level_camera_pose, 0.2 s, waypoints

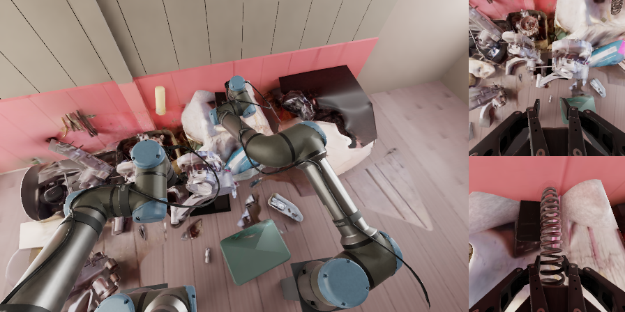R -7 988 959, -6 91 41, 99 -1 16, 48. L -230 763 336, -5 99 16, 95 0 31, 51. Camera 1387, 0 85 53, 100 0 0
R498747490494591541599499516048 L443691334495599516595500531051

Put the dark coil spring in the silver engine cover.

R503733484494591541599499516008
